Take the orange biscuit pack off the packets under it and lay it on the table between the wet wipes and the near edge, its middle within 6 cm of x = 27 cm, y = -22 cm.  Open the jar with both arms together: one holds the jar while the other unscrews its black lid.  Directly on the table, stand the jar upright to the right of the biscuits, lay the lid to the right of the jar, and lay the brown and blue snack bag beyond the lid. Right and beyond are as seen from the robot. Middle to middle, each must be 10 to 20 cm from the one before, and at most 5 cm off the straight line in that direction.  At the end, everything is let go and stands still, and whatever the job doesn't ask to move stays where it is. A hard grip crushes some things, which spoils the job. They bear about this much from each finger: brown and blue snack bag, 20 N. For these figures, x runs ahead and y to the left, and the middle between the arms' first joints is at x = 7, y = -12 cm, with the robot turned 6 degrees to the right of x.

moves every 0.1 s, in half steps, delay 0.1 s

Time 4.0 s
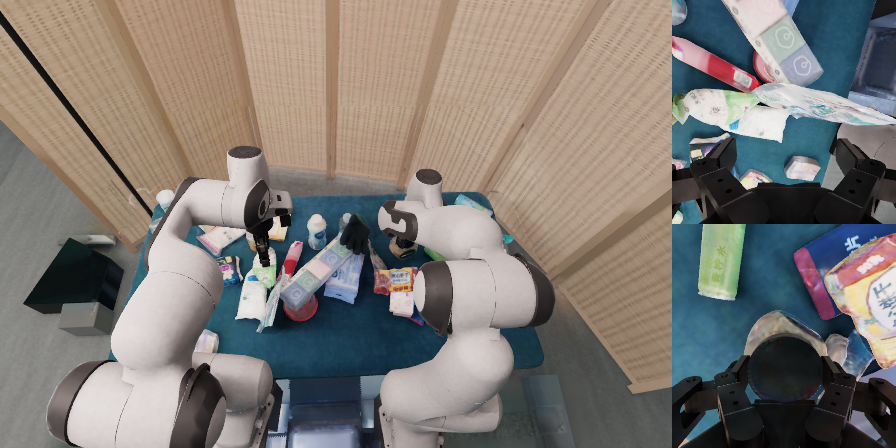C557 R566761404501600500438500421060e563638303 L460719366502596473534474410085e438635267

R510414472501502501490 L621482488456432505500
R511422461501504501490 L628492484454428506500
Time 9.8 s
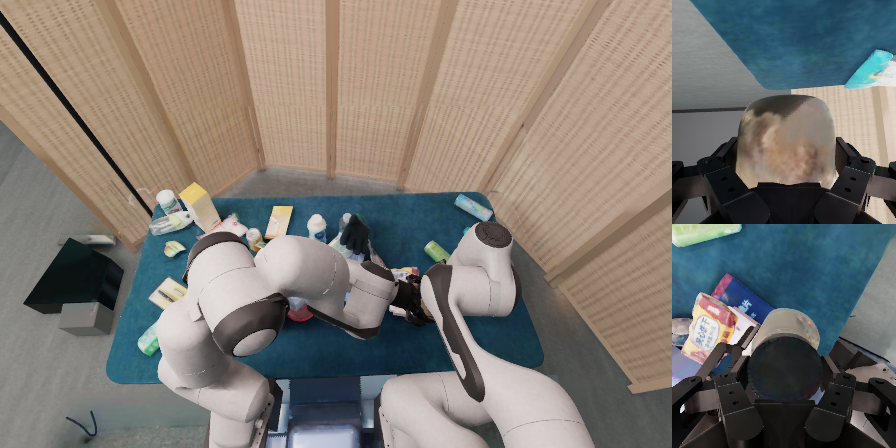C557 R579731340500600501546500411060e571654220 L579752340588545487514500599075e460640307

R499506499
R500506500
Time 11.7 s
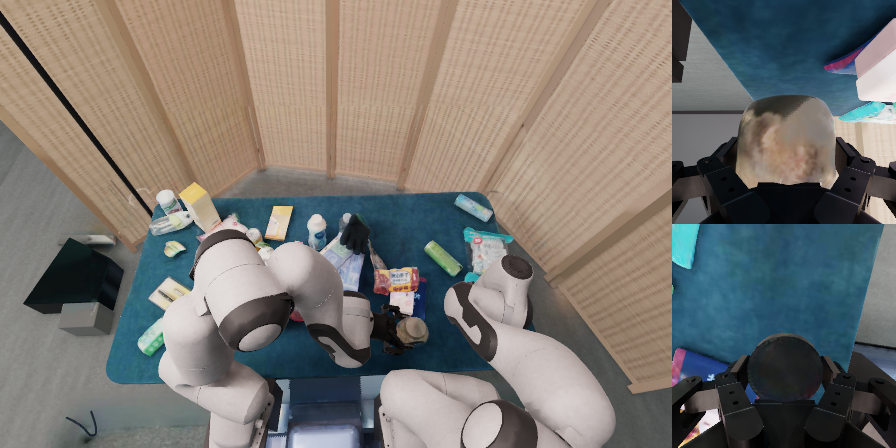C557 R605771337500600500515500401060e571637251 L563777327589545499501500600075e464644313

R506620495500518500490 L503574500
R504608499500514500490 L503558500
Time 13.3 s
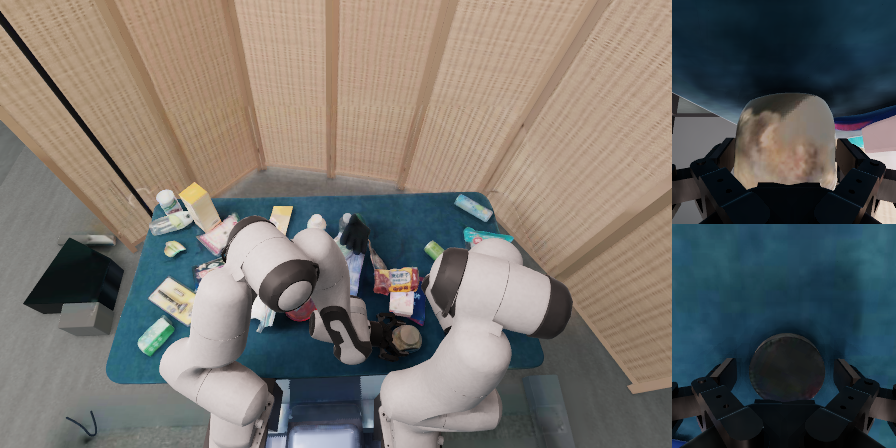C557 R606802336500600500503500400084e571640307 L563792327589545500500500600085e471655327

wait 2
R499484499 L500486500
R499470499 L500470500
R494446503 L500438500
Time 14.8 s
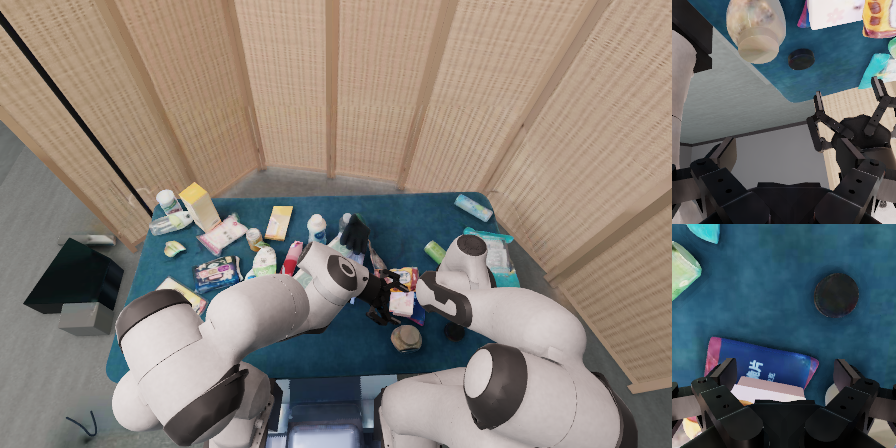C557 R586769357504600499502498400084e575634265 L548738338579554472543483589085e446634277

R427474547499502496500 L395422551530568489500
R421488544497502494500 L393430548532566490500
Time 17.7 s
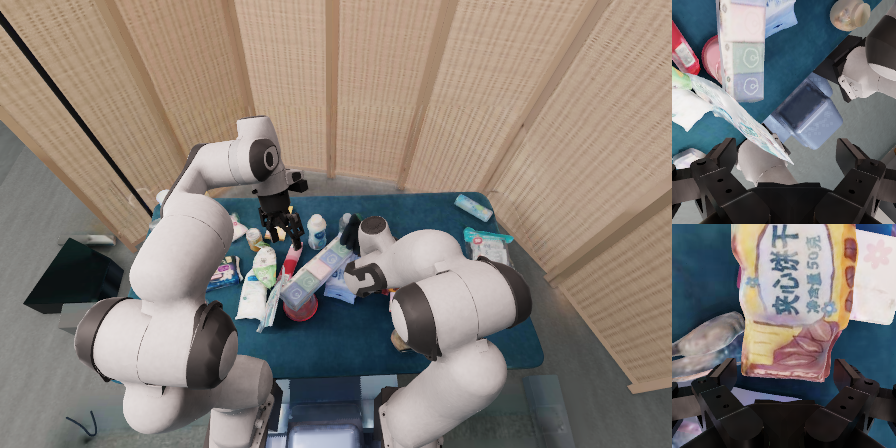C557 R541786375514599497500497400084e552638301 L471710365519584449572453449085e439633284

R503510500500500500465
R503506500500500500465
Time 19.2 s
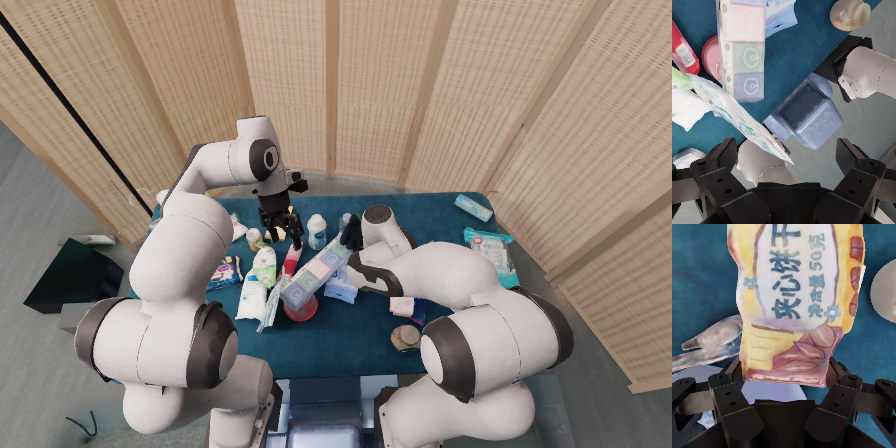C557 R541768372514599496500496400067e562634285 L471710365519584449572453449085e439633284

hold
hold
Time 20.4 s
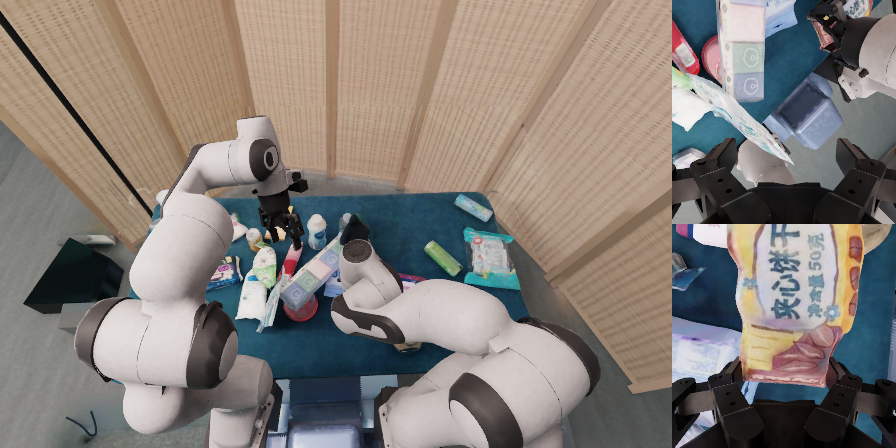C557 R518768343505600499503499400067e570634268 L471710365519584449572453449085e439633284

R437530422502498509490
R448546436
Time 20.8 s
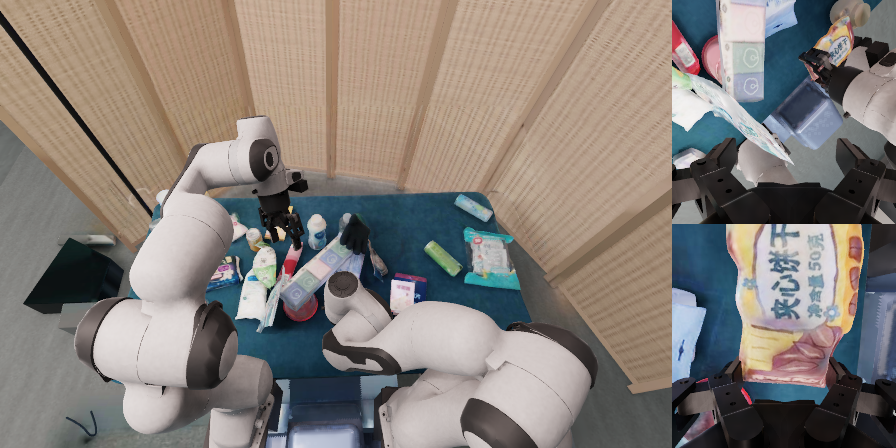C557 R507777329501600500504500400067e565633272 L471710365519584449572453449085e439633284

R492600497
R497592500
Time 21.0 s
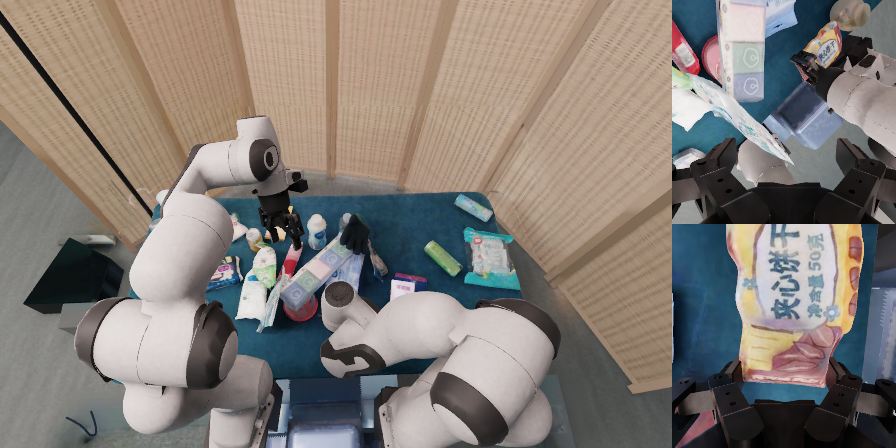C557 R507788328500600500504500400067e554634282 L471710365519584449572453449085e439633284

R496566504
R497548506
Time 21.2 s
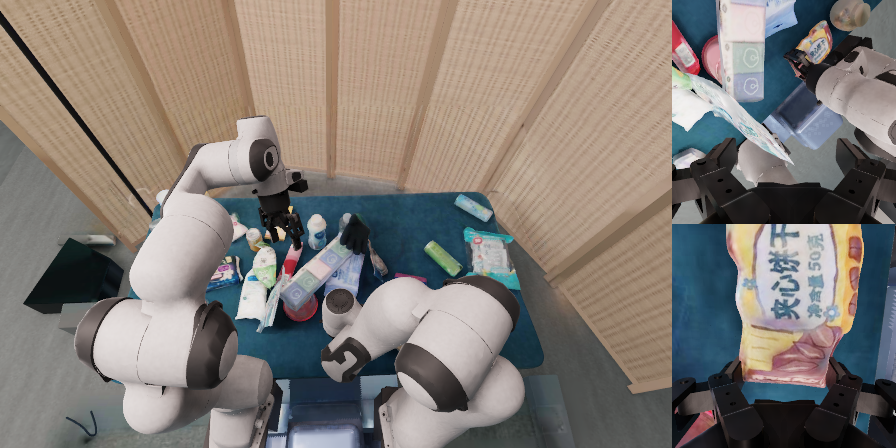C557 R507796328500600500504500400067e546636290 L471710365519584449572453449085e439633284

R497526503
R497516500
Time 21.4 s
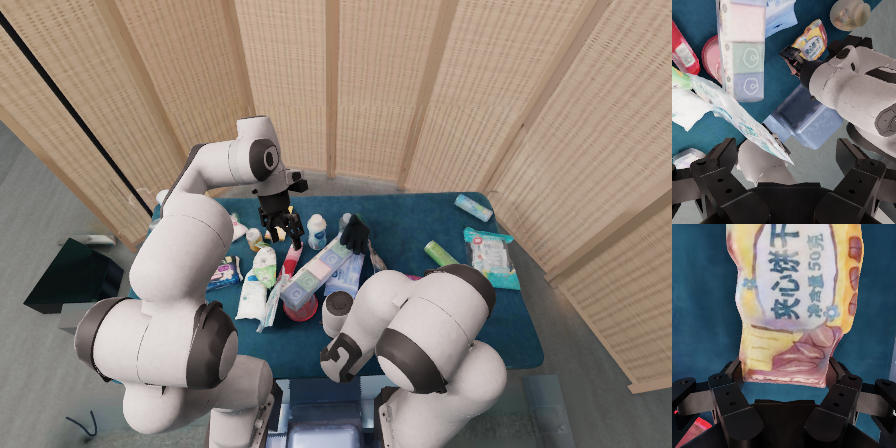C557 R507799328500600500504500400067e541638294 L471710365519584449572453449085e439633284

R497510500500500500518
R497506503500500500518
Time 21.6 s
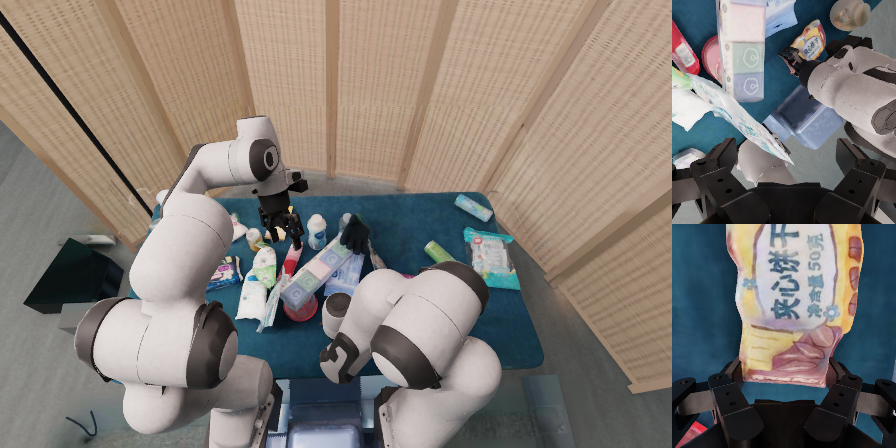C557 R506800328500600500504500400067e540638295 L471710365519584449572453449085e439633284

R500504503499500499518
R500502503499500499510
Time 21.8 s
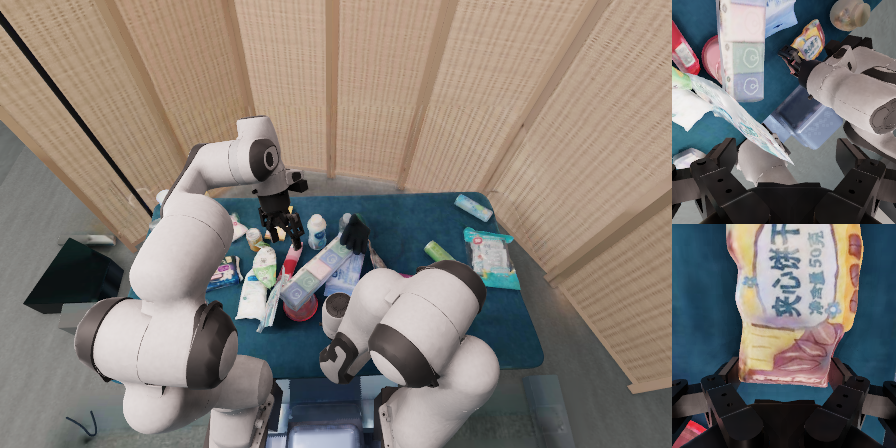C557 R506800328500600500504500400083e540638295 L471710365519584449572453449085e439633284

hold
hold
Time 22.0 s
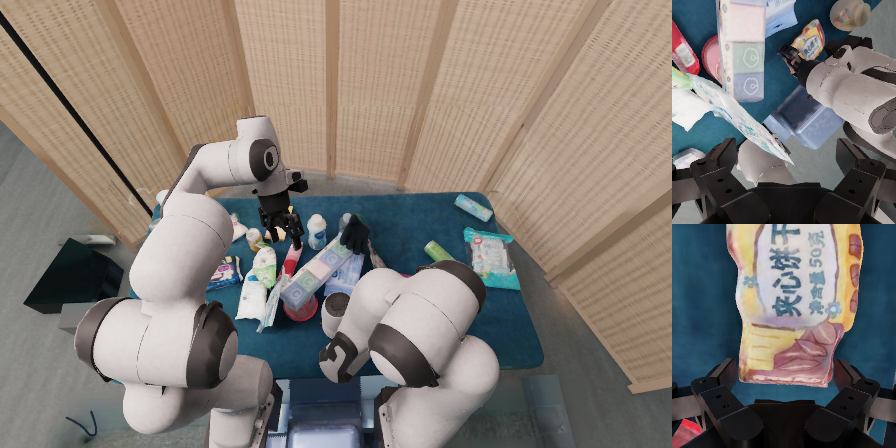C557 R506800328500600500504500400085e540639295 L471710365519584449572453449085e439633284

hold
hold
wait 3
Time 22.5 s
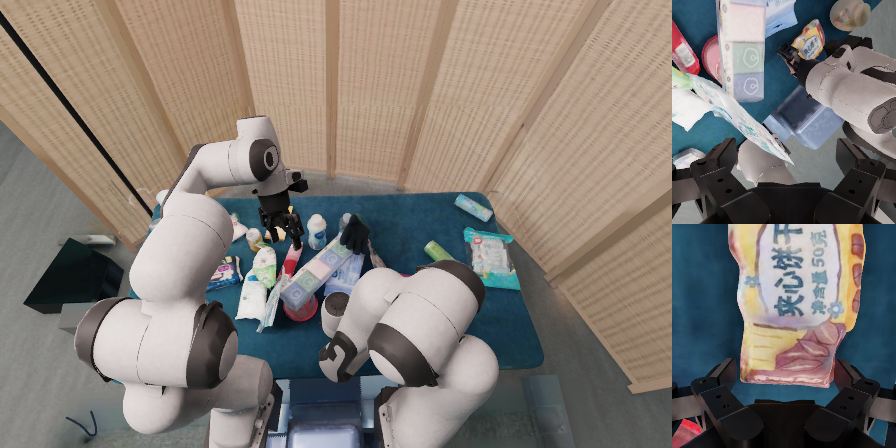C557 R506800329500600500504500400085e539639295 L471710365519584449572453449085e439633284

hold
R500480500
R500460500
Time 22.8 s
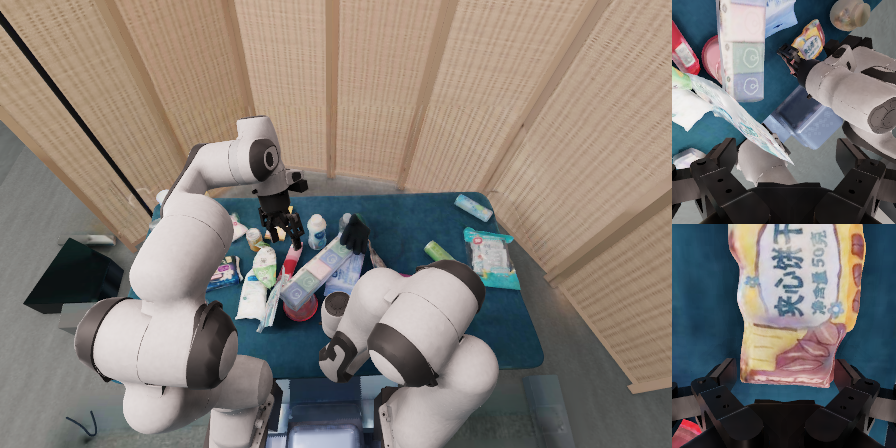C557 R506800329501600500504500400085e541638294 L471710365519584449572453449085e439633284

R511422506501500501465
R524402511500500500465
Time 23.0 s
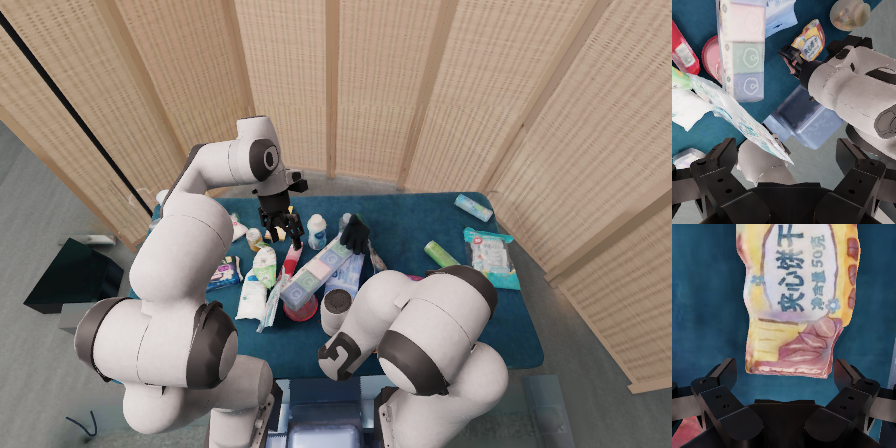C557 R506793329500600500504500400082e549635287 L471710365519584449572453449085e439633284

R551406532500512500468
R564420550500524500478
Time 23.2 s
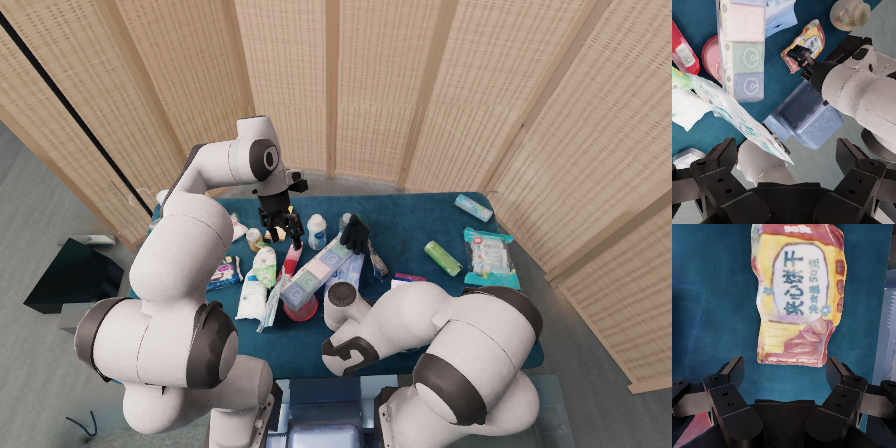C557 R510782332499600500500500400063e560633278 L471710365519584449572453449085e439633284

R583454571501540499487
R586472581500548497500
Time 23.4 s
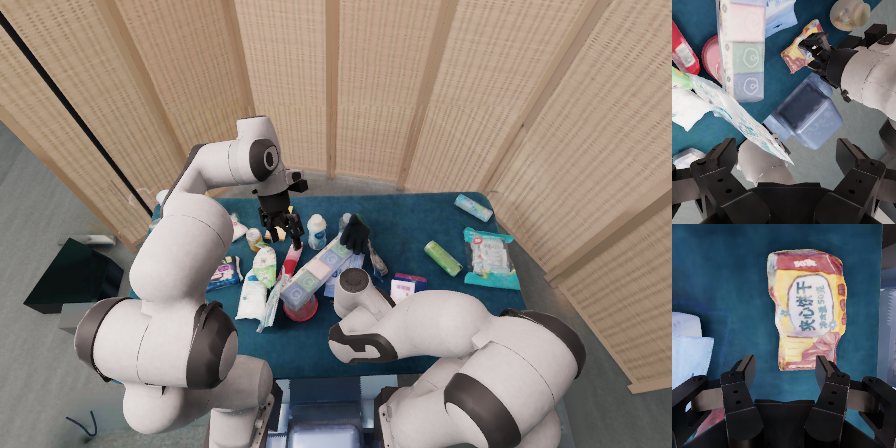C557 R518776339499600500486500401050e567633272 L471710365519584449572453449085e439633284

R587484594500552497500
R584486599499552499500
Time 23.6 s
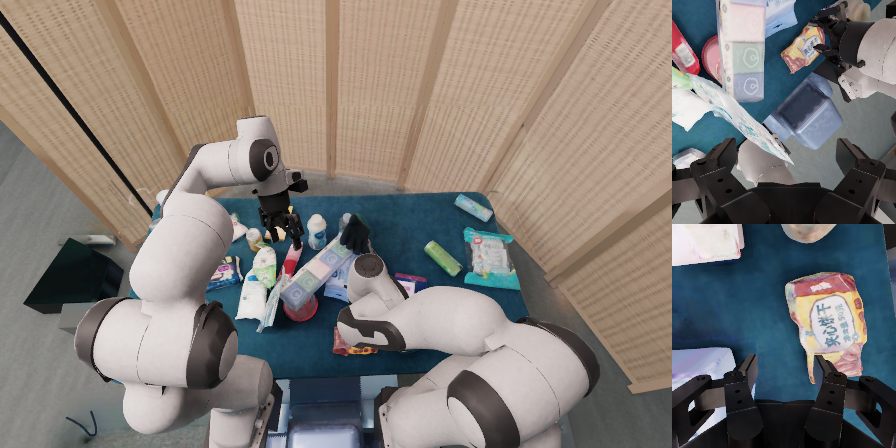C557 R527774348499600500466500406050e567633272 L471710365519584449572453449085e439633284

R571492600500550497500
R561498601500548497500
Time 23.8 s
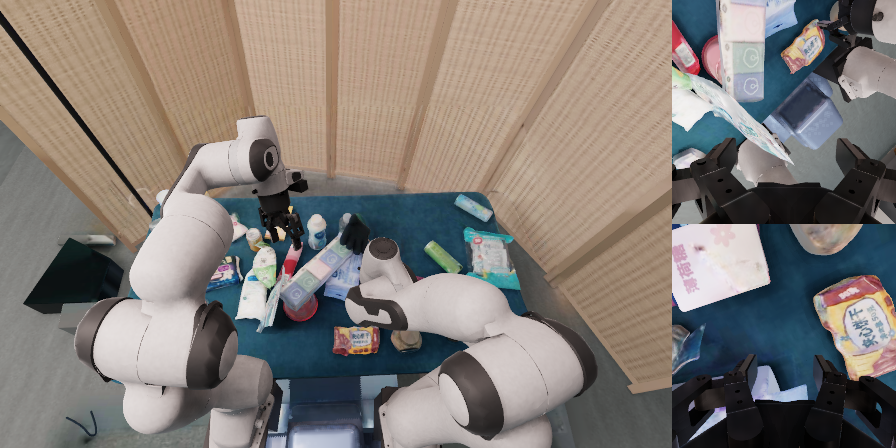C557 R536773359499600500449500414050e565633277 L471710365519584449572453449085e439633284

R544506603500544500500
R538510605500542500500
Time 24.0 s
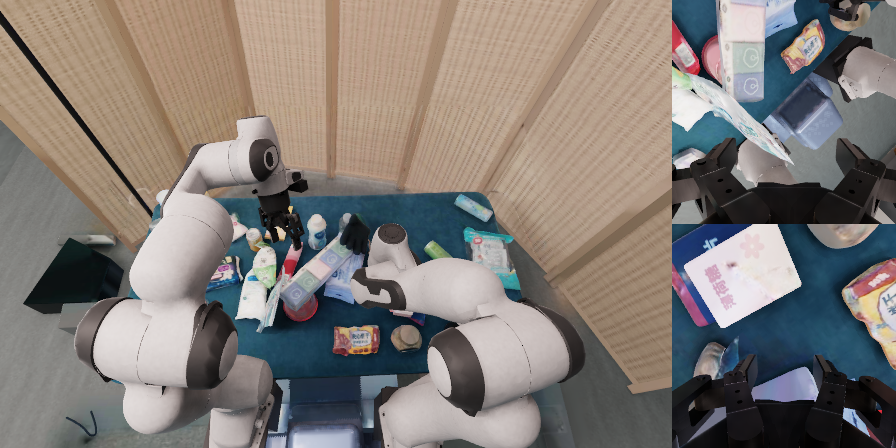C557 R541773369500600500435500424050e562634285 L471710365519584449572453449085e439633284

R530514605500542500500
R523518603499542499500
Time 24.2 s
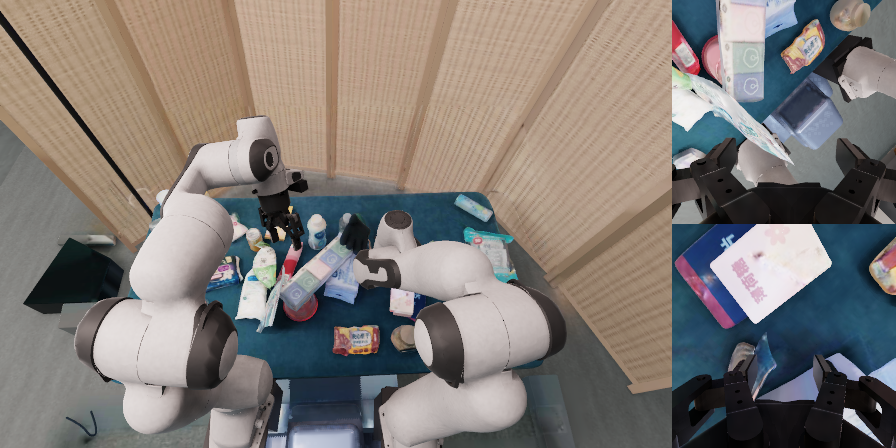C557 R544775381500600500423500436050e558635294 L471710365519584449572453449085e439633284

R517530584500534500500
R515540567500524500500
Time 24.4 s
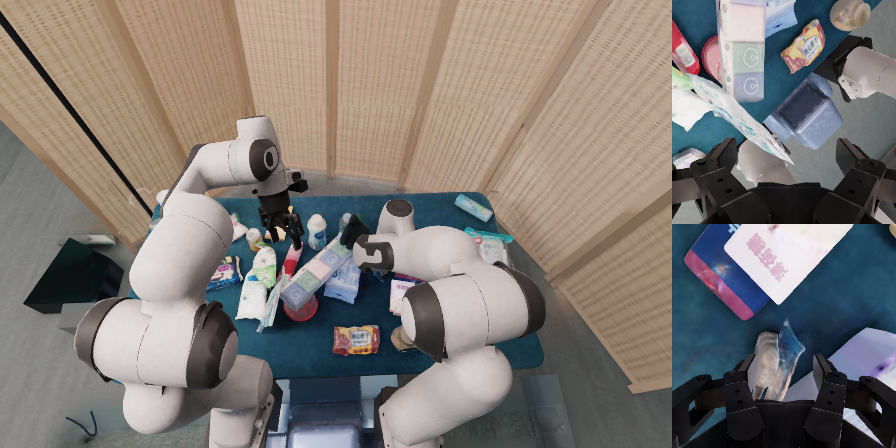C557 R546777390500600500416500446050e555638302 L471710365519584449572453449085e439633284

R507542534500512500500
R503536519
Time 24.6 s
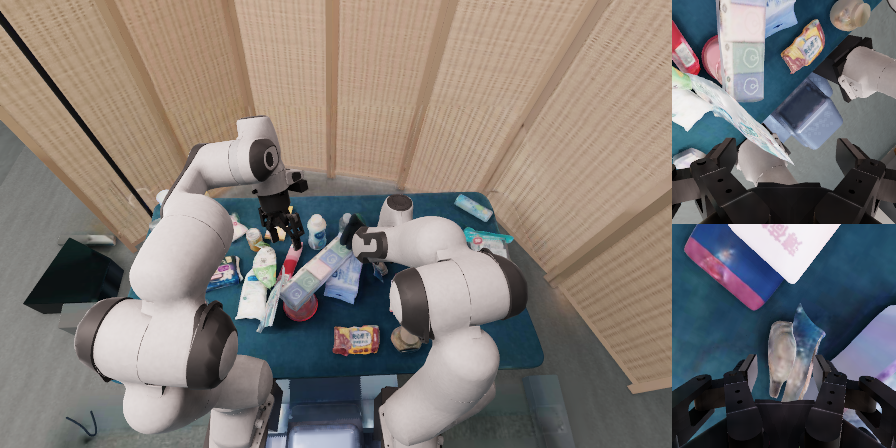C557 R547782395500600500413500451050e552641309 L471710365519584449572453449085e439633284

R498516504
hold
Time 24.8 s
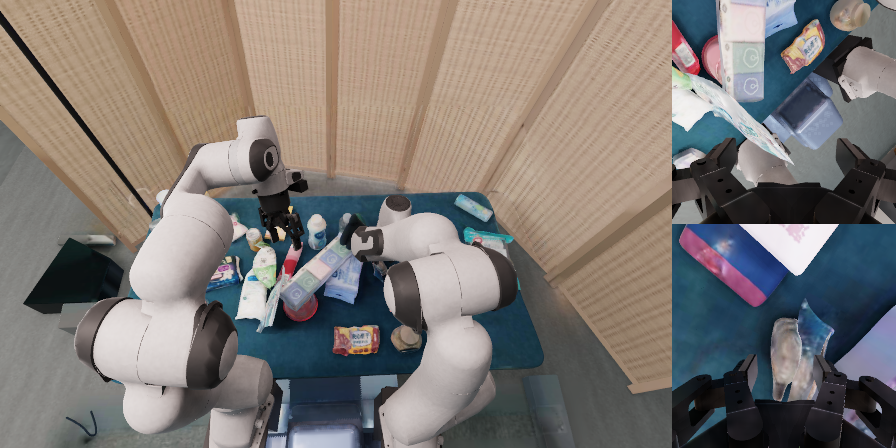C557 R547785395500600500413500451050e551642311 L471710365519584449572453449085e439633284

R501496501
hold
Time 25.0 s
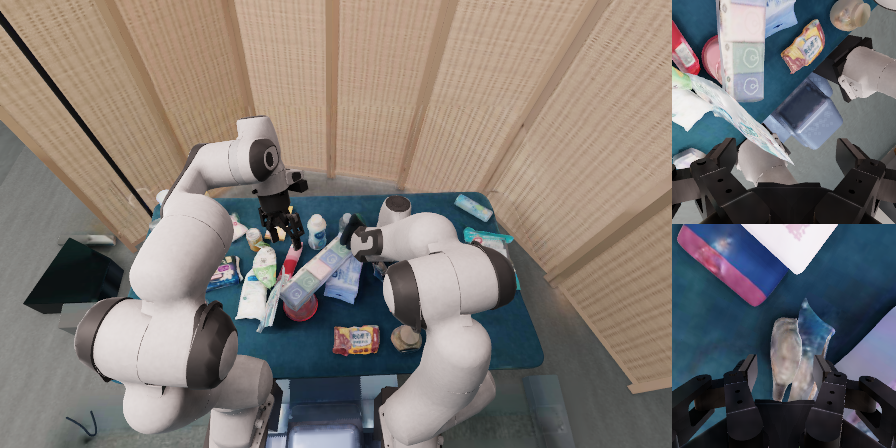C557 R547785395500600500413500451050e551642311 L471710365519584449572453449085e439633284

hold
hold
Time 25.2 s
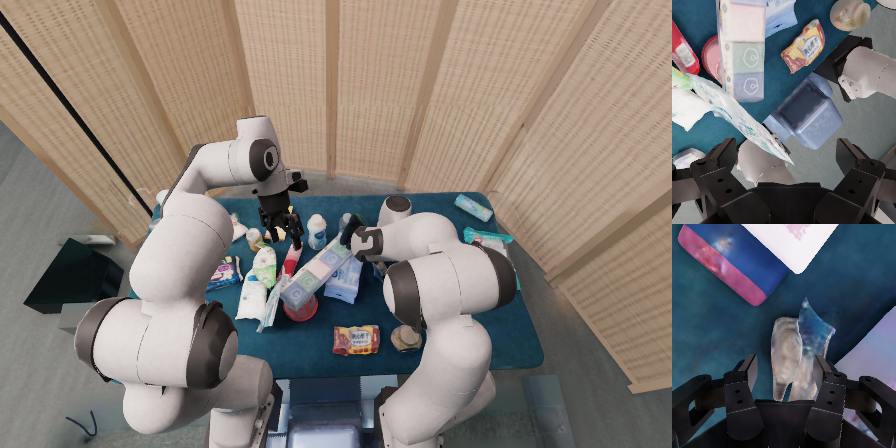C557 R547785395500600500413500451050e551642311 L471710365519584449572453449085e439633284

hold
hold
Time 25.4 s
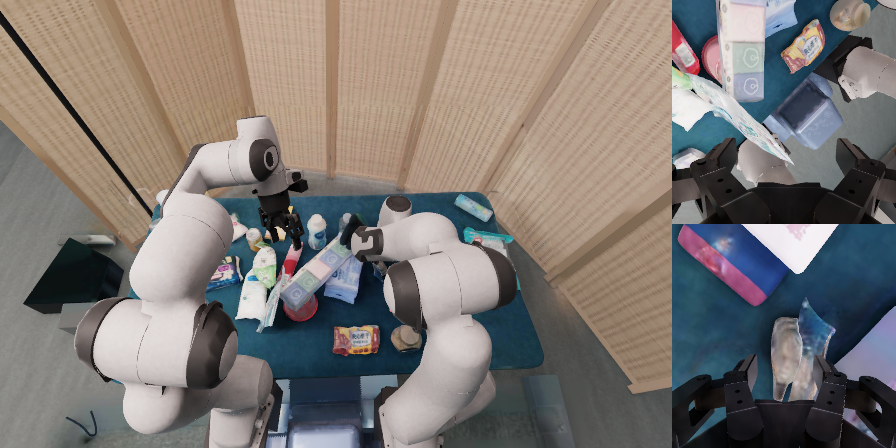C557 R547784395500600500413500451050e551642311 L471710365519584449572453449085e439633284

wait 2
R501512499
R500524500
R500548503
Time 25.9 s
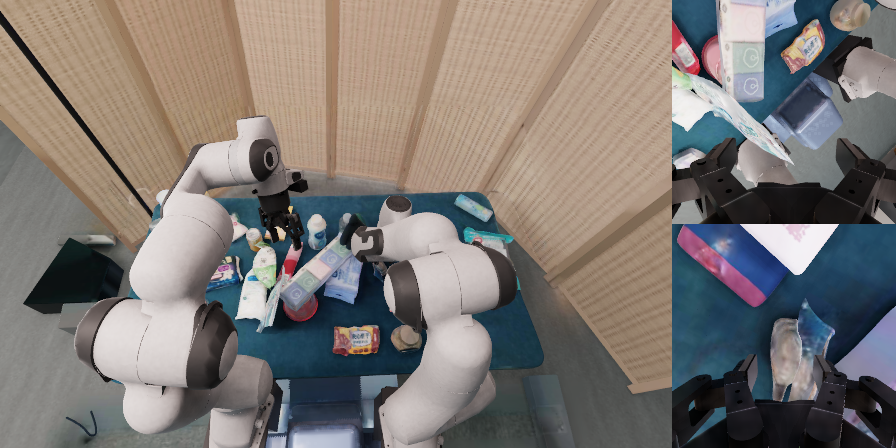C557 R547786395500600500413500451050e551643313 L471710365519584449572453449085e439633284

R498560504
R500556506
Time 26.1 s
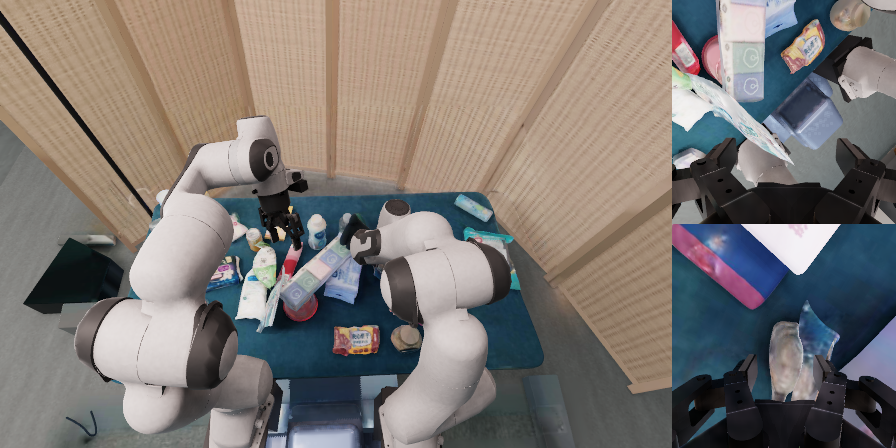C557 R547792395500600500413500451050e550645316 L471710365519584449572453449085e439633284

R500544506
R498526504
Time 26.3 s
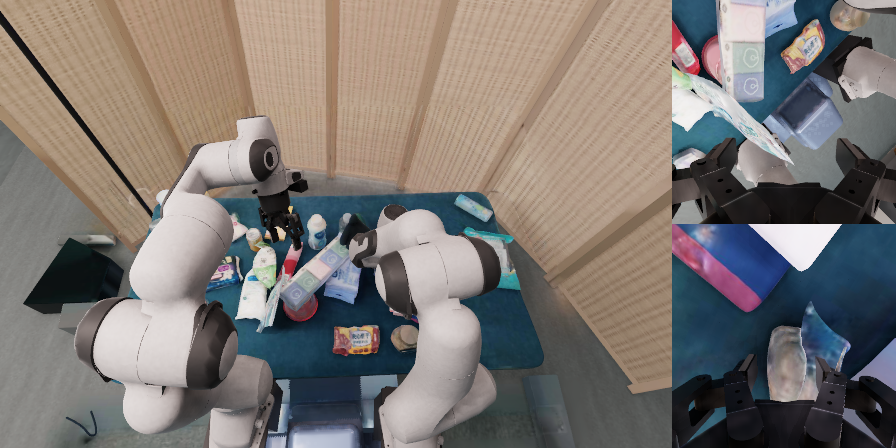C557 R547797395500600500413500451050e548648320 L471710365519584449572453449085e439633284

R498520504
R500512503500502500481
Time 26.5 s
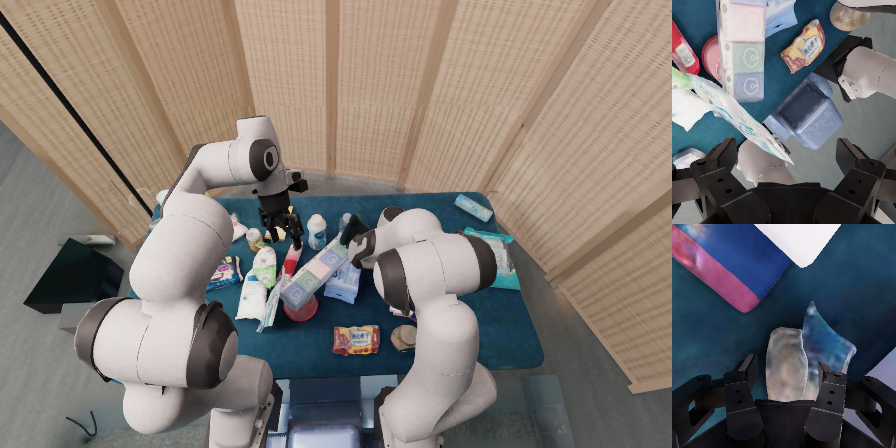C557 R547799395500600500413500451050e548649322 L471710365519584449572453449085e439633284

R500506503500502500481
R500504503500500500485
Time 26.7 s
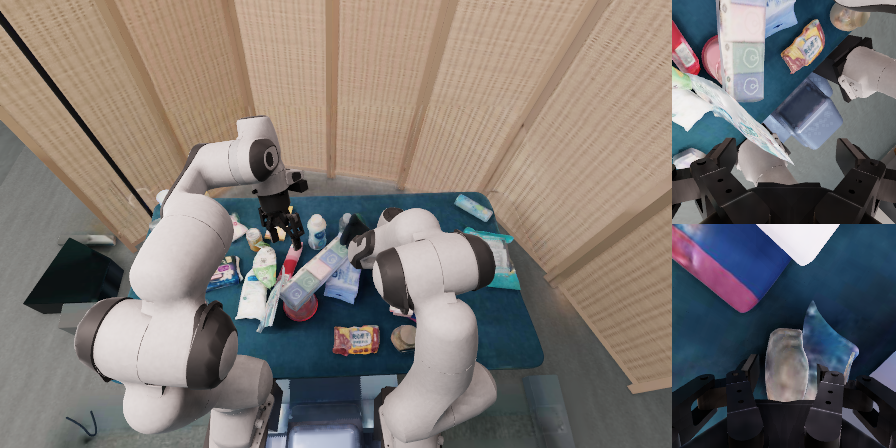C557 R547800395500600500413500451037e548649322 L471710365519584449572453449085e439633284

R500502503500500500494
hold
